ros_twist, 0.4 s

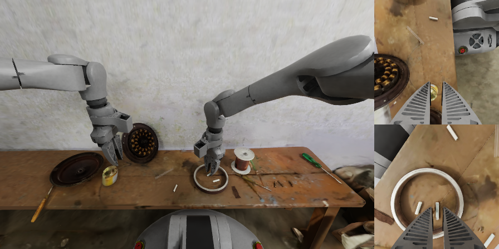R 395 -68 24, 1 1 -100, 80 60 1, 23. L 322 323 169, 0 0 -100, -99 10 0, 27. Base. Camera -126 27 595, 86 2 -51, 1 -100 -2

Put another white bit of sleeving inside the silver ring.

right_twist: {linear: {x: 0.001, y: -0.010, z: 0.091}, angular: {x: -0.03, y: 0.00, z: 0.01}}
right_gripper: {position: 0.025}
left_twist: {linear: {x: 0.000, y: 0.000, z: 0.000}, angular: {x: 0.00, y: 0.00, z: 0.00}}
left_gripper: {position: 0.028}
cmd_vel: {linear: {x: 0.000, y: 0.000}, angular: {z: 0.000}}
